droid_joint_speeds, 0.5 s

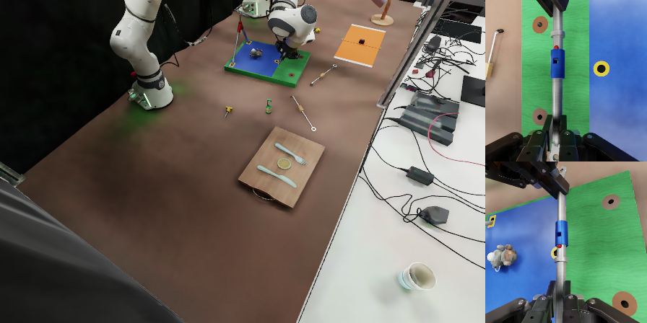R joints 25 35 14 -98 31 123 -76, 444 -40 115, -40 40 -82, 92 12 -38, 11. L joints -2 19 -44 -130 48 155 0, 419 105 120, 29 -14 -95, -95 -13 -28, 12. Camera 880 -1118 845, -31 47 -83, 85 52 -2

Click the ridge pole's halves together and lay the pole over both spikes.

[0.04, 0.04, 0.01, 0.07, -0.01, 0.00, 0.05, 1.00, 0.00, 0.00, 0.00, 0.00, 0.00, 0.00, 0.00, 1.00]
